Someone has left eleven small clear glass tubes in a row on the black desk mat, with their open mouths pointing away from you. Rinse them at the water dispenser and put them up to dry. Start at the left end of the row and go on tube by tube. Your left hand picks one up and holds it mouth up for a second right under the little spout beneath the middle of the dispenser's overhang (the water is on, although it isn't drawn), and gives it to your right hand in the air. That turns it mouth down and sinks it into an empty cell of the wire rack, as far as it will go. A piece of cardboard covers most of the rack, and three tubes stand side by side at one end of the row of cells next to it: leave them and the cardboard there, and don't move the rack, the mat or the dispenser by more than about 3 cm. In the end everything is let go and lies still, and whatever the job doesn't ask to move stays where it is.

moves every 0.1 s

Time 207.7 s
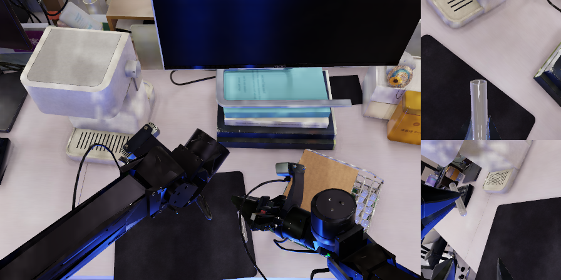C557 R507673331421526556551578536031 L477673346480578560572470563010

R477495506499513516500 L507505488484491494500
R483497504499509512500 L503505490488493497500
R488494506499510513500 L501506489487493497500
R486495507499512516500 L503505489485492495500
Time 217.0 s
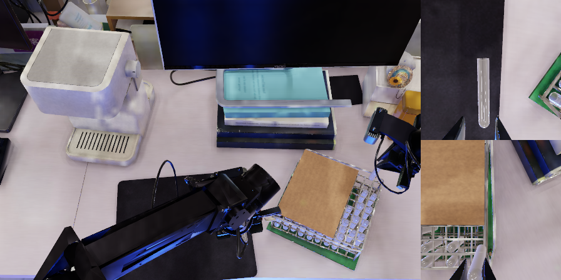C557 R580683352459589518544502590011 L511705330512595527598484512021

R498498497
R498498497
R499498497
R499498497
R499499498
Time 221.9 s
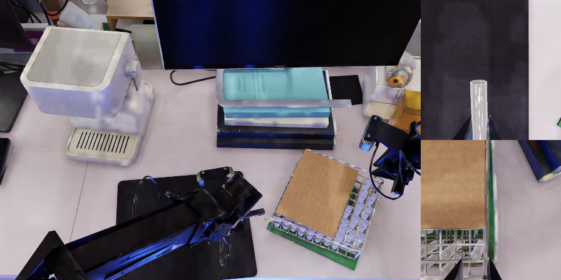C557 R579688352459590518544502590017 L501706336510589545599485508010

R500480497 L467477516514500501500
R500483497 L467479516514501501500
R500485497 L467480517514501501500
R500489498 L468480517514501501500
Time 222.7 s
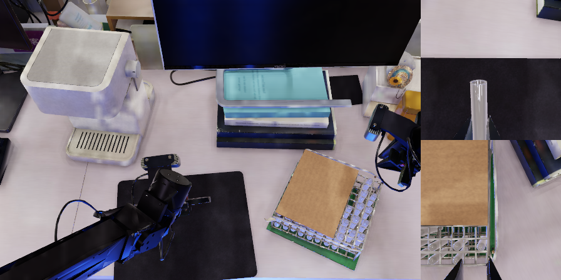C557 R579680352459590518544502590017 L474698346508573568599486503010

L468483518514501501500
L483486512509502500500
L483486513509502499500
L476487515511502499500
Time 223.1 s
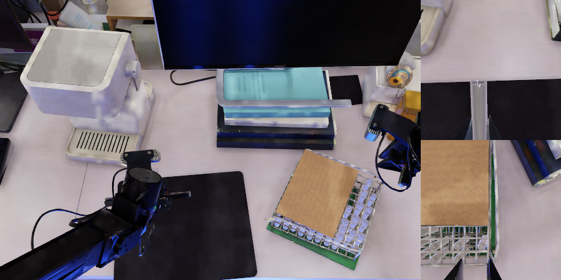C557 R579679351459590518544502590017 L466696350508567574599487501010

L468486519514501500500
L483486514510502500500
L484485515510502500500
L477486517512502500500
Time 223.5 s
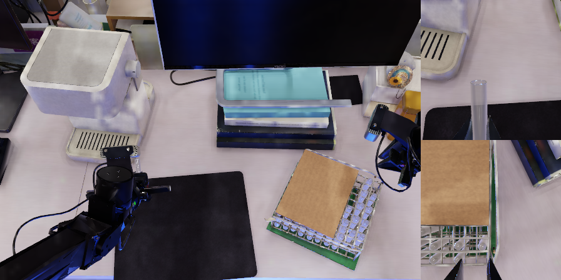C557 R579679351459590518544502590017 L454694356508557582599488499010

L468486520514501501500
L470485523514502501500
L472486524514502501500
L472486524515502501500
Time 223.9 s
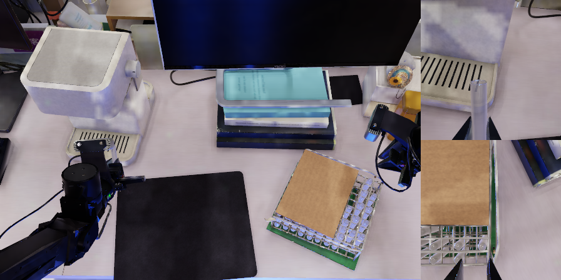C557 R579679351459590518544502590017 L441692364506545589599489498010

L485487515511502500500
L486486517512502501500
L481487523515503501500
L482488519513501501500
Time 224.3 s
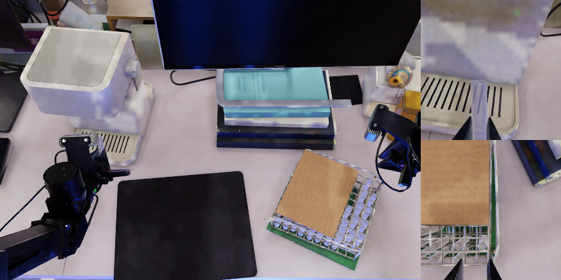C557 R579679351459590518544502590017 L433692370506535594599490497010

L487484519515502501500
L490483522518503502500
L491486516514502501500
L494483515515502501500
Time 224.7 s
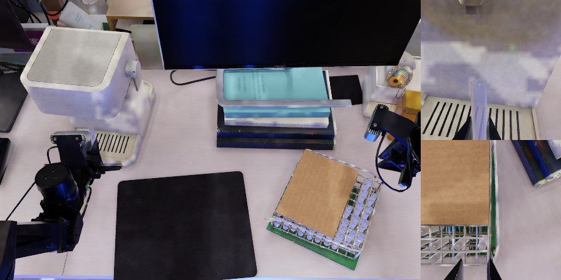C557 R579680351459590518544502590017 L429691376508521597600492494010

L495483517517502502500
L495487512514501502500
L498486511514501502500
L499485511515502501500
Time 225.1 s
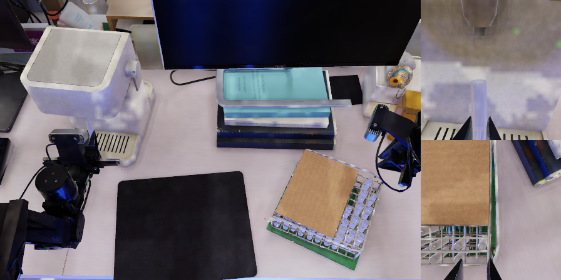C557 R579680351459590518544502590017 L427690381508507599600495492010

L499487510514502501500
L500486509514501501500
L501486508514501502500
L501487507512501502500
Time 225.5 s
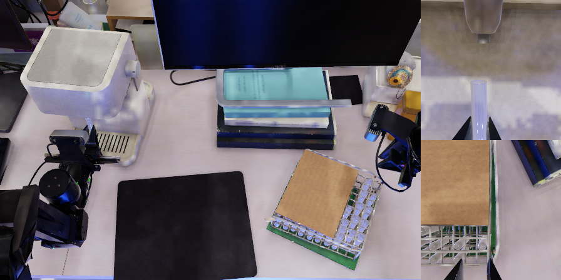C557 R579680351459590518544502590017 L426690385509494599600497491010

L502487506511501501500
L502488505510501501500
L502490503507501501500
L502491501505501501500
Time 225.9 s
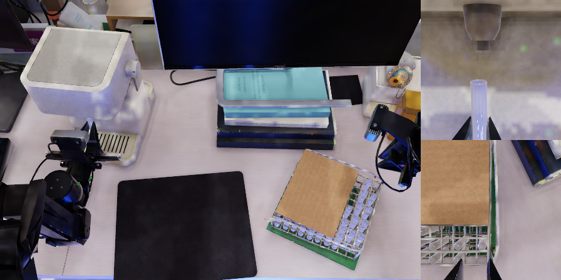C557 R579680351459590518544502590017 L426689386509487599600498491010

L502491500503501500500
L502492500
L502492500
L502492500
L502493500
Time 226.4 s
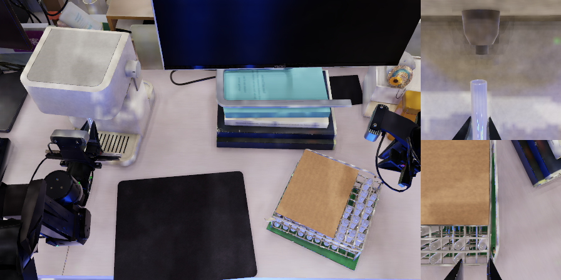C557 R579680351459590518544502590017 L427688386509486599600499491010

L501494500
L501496500
L500497500
hold
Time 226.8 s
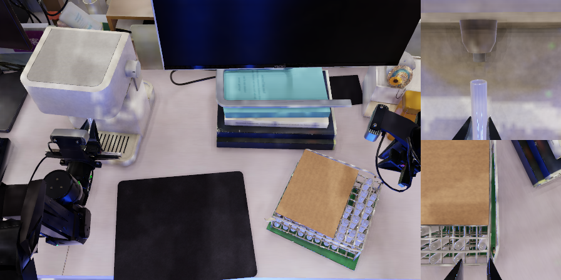C557 R579680351459590518544502590017 L427687386509485598600499490010

hold
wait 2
R496497499499503504515 L500500495498499499500
R492494498498506508515 L499500490496498498500
R482490495497509514509 L500502482491495495500
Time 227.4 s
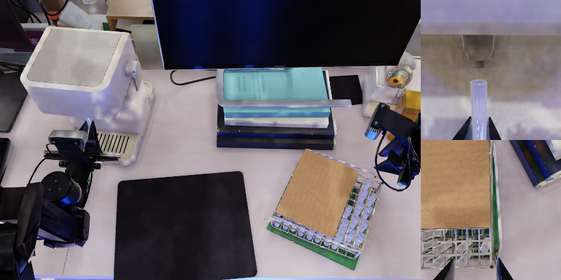C557 R578679351456588518548506588031 L427686383508487599600497491010

R475488492497512518500 L502505476487492492500
R467486490498512518500 L508503472485491491500
R463486490498512517500 L513503470484491491500
R470488494499508513500 L510505478488493493500
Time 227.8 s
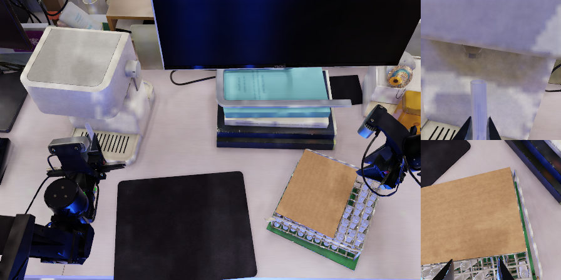C557 R567676346442579521557520580032 L432683373499501600599486501010

R471490495499509513500 L513506480487492493500
R467492492498510515500 L518504477484491493500
R471491494499508513500 L516502482487493494500
R471490495499509514500 L517506483486492494500
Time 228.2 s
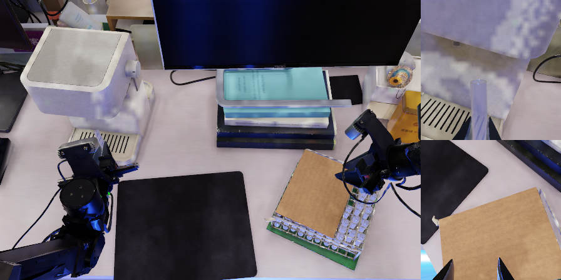C557 R557674343434571526562531572032 L439681366491516598597479512010

R467492493498510515500 L521505481484491493500
R471492495499508513500 L519501484487493494500
R470491496500508513500 L517504484486492494500
R467492494499510515500 L522504483484490494500
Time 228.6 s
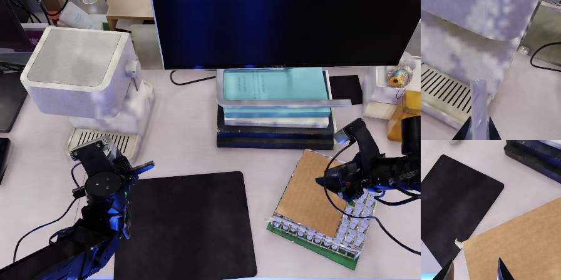C557 R546674340428561532564542564032 L448678360486531594594473523010

R471491495499508513500 L519502486487492495500
R472490497499508514500 L518503484486491495500
R468492495499510515500 L522502482484490494500
R472492496499508513500 L519501485488493496500
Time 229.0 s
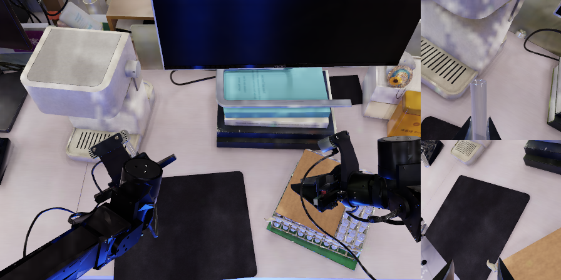C557 R534673336422551538563554556032 L459675355483546587589469534010

R473491499500509513500 L517506484486492496500
R469494498499511514500 L522504483484490495500
R473493498499509512500 L519502485487492496500
R473490500500510513500 L513505484487491497500
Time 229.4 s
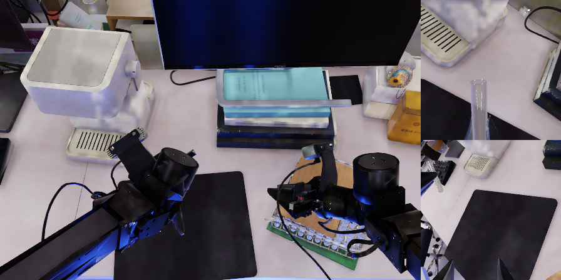C557 R524673334421541545560565547032 L468674350481560578583467546010

R469492499500512515500 L513505485485490496500
R474492499500509512500 L511504487488492497500
R474490501500510513500 L508506487487492497500
R469493500500511515500 L510505487485492496500
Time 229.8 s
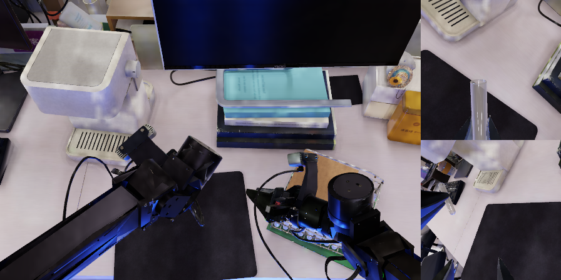C557 R513673333421531553555574539032 L474673347479572566575468558010

R474495499500508513500 L507505489487494497500
R478492503500510515500 L505506488486493496500
R475492504499513517500 L507506488484491495500
R482493501500509513500 L503506490488493497500
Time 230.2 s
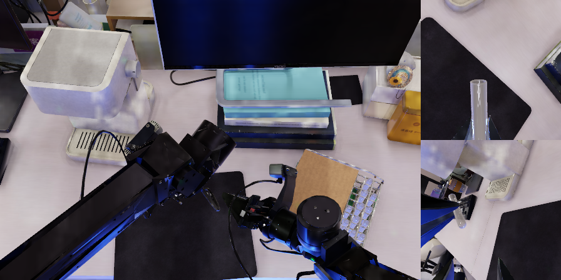C557 R503674332423522560547583530032 L479673345481583553567471569010

R487491504500510514500 L501507489486493497500
R486492505500512516500 L502505490484492496500
R489493502500509513500 L500505491488494498500
R491491503500509514500 L498506489488495499500
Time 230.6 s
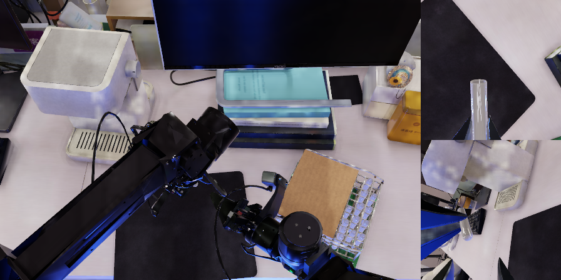C557 R498675333428513569539589524032 L482673343484591539559477577010

R491491505499511516500 L500505491489495498500
R492493503499508513500 L498505492490496499500
R495490504500509514500 L497505493492497501500
R495490504501510515500 L497504494494498501500
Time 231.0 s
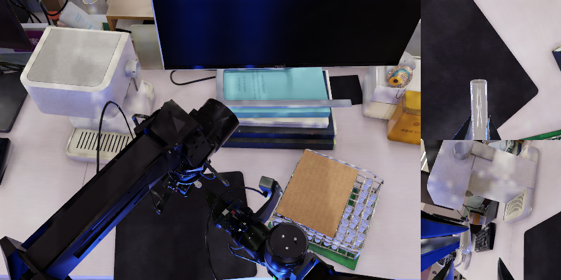C557 R495676334435505576528594517032 L483673342487594531554481582010

R495491503500509514500 L497505494495499502500
R496490504500509515500 L496505495496499502500
R496491505500509516500 L496505495497499503500
R498493503500506511500 L495504496497500503500
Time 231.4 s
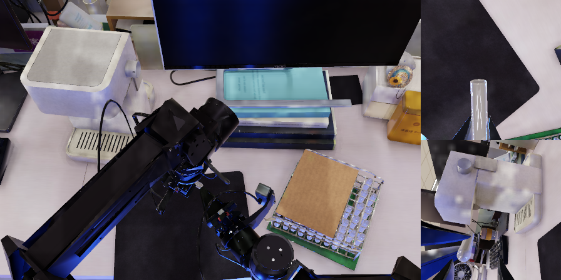C557 R492676335443499582517598513032 L483673341488595529553481583010

R499491502501504508500 L495504496497500503500
R498491502501504507500 L495504496497500503500
R499493501501503506500 L495504497498500504500
R501494500501502504500 L496503498498500503500
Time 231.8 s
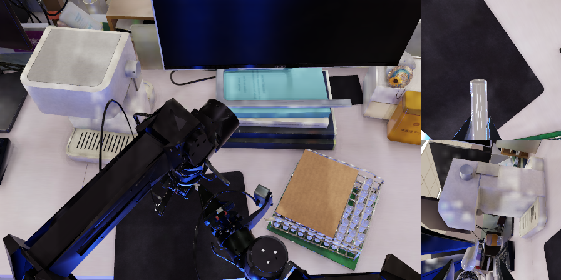C557 R492675336446496584513598512032 L483674341486595527553484583010

R501493500502501503500 L497501499
R501494500502501503500 L498500499
R501494499501500503500
R500495499
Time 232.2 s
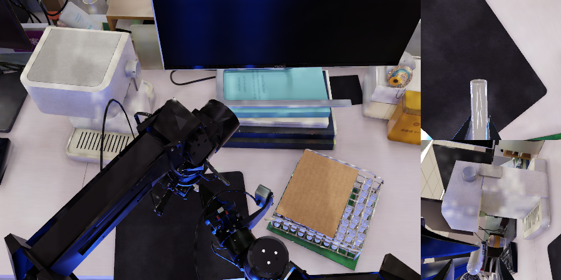C557 R492674336446495584511599513032 L482674340485595527553485583010

R500497499
R500498500
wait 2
R496498502
R492498504
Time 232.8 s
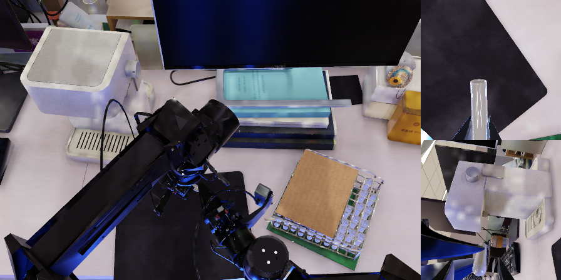C557 R491673336446493584509599514032 L482674340485595527553485583010

R490501505
R491506505
R494506504499501498491
R495505503500501498491
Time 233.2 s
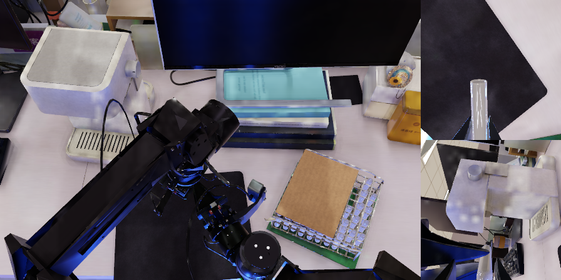C557 R488672338446492584509599514026 L482674340485595527553485583010

R497505501499501498479
R499505501499500498483
R499502500500500499491
hold
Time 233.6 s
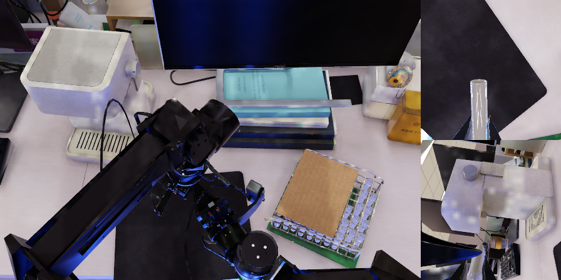C557 R488674338447494585510599513011 L482674340485595527553485583010

hold
hold
R499500500501500500504 L500501500500500500520
L500501500500500500520
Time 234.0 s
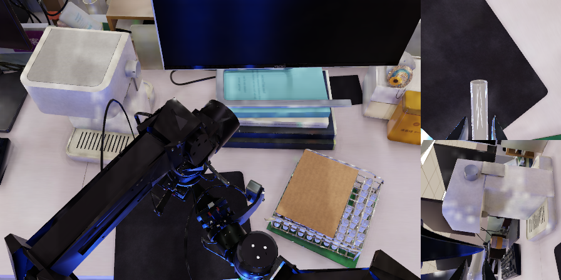C557 R488673338447493584510599514011 L482674340485595527553485583022

L500500501501500500512
R500502500
R500502500
hold
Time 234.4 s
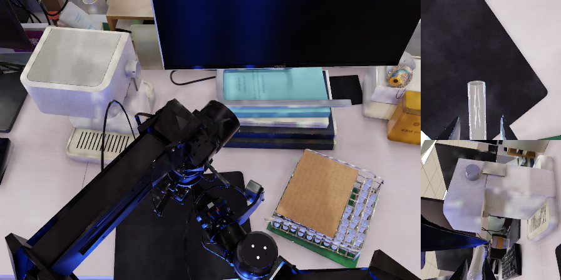C557 R488673338447493584510598514011 L482674340484595527553485583029

hold
R503501499500499498500
R505500498500498497500
R514497495501494492500 L496498502
R521494493503491488500 L491497504
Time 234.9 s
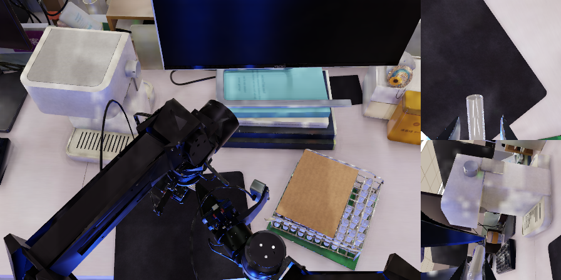C557 R491673336442496582516598516011 L481674341484595528553484583029

R529494494503490486500 L486496503
R532496495503489485500 L484496501
R528498496502491487500 L487496500
R529499497502491487500 L490497497
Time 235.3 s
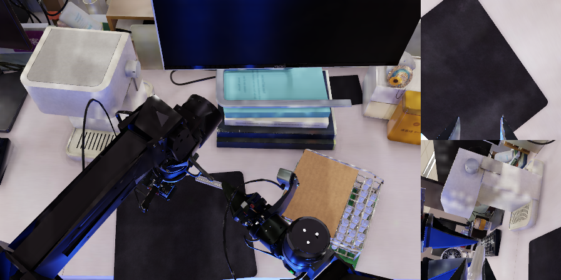C557 R503670335433503575529593522011 L475672341484595528553484584029

R532500498502490486500 L492499494
R530500499502491487500 L494499494
R529502499501490487500 L496499494
R532502500501490486500 L497500493
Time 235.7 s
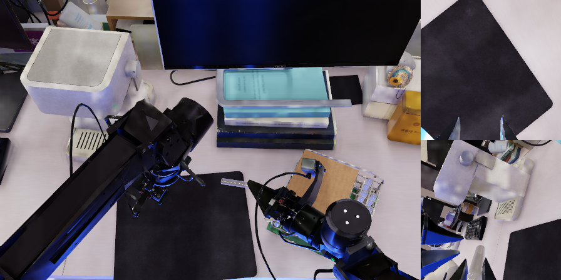C557 R516668336427513567541587528011 L472672339484595528553484583029

R529500501501491488500 L498500493
R529500501502490488500 L499500494
R532501502502489487500 L499500494
R529500502502491488500 L499500495
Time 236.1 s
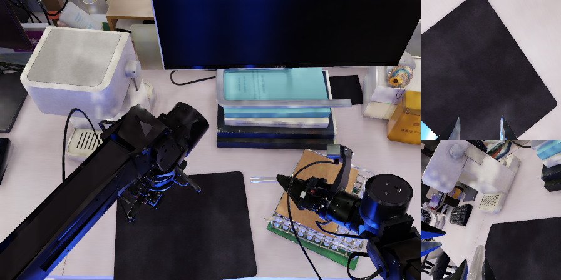C557 R529668338423522560550579535011 L471671337484595528553484583029

R528501501502490488500 L500500496
R532501502502489487500 L501500496
R530502502502490488500 L501501496
R529504501501490488500 L501501498
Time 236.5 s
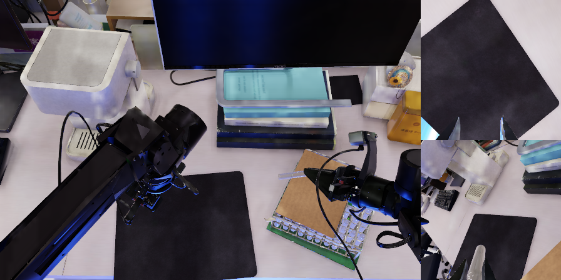C557 R541667340422533553558569543011 L470671336484595528553484583029

R531504502501489487500 L502501499
R529504501501490489500 L502500499
R528506500501489489500 L502501499
R531505501501489488500 L502501499
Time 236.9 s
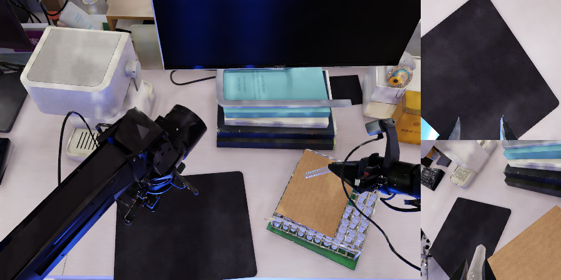C557 R553668344423544545563558551011 L470671336484595528553484583029

R528504501501490490500 L502500499
R528505500501489490500
R531506502501489489500
R528506501501491490500
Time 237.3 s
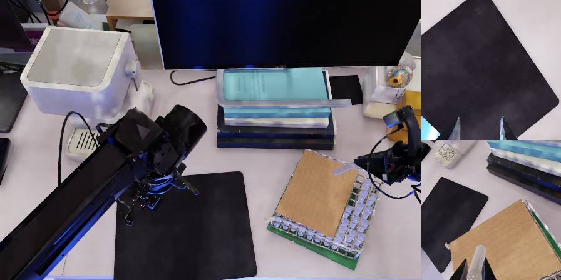C557 R566669347425555538565547560011 L471671336485595528553484583029

R527509500501490488500
R528510502502488485500
R518507498500491490500
R514508497500491490500
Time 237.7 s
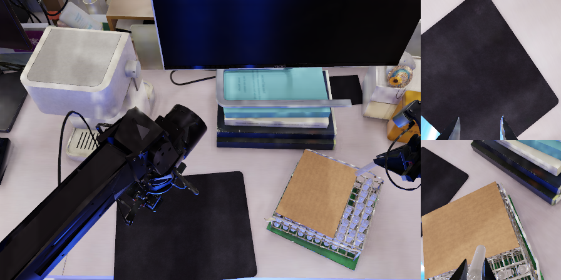C557 R575672349431566531564533570011 L471671336485595528553484583029

R515508499501490488500
R511507498500493491500
R509508497500492490500
R509509498500491488500
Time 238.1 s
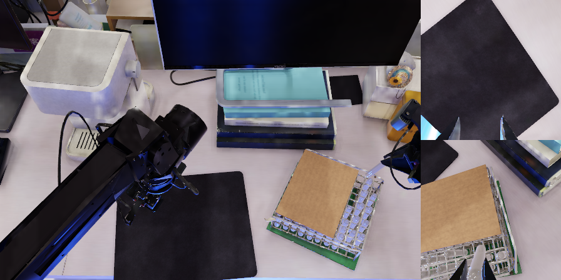C557 R580675350439575526560521577011 L471671336485595528553484583029

R507508497500493491500
R504508496500493491500
R503507497500492490500
R503507497500492490500
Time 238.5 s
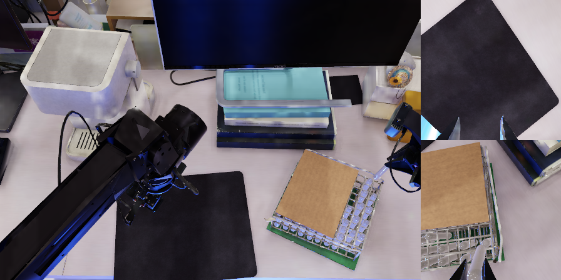C557 R583678350447582523555512583011 L471671336485595528553484583029

R502507496500493490500
R502508496500492489500
R500506497500494492500
R500504496500496495500
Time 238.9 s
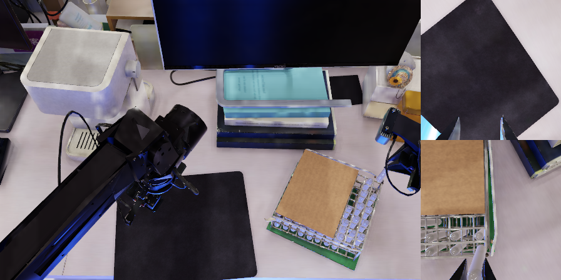C557 R583681350457588520547503588010 L471671336485595528553484583029

R500504496500497497500
R500502496
R498499496
R498498495
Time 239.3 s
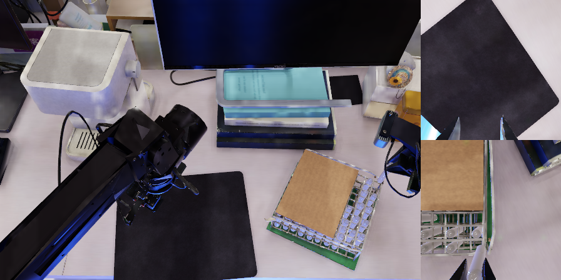C557 R584683350459589519545501590010 L471671336485595528553484583029

R498498495
R498498495
R498498496
R499498496
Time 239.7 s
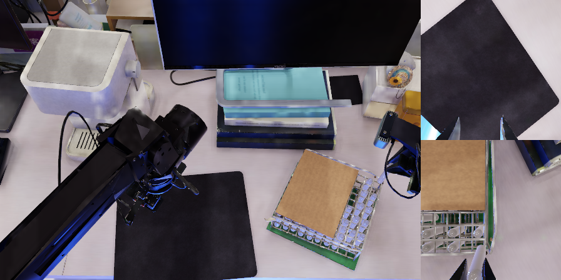C557 R584683350459589519544501590010 L471671336485595528553484583029

R499499497
R499499498
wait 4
R499501501
R499502501
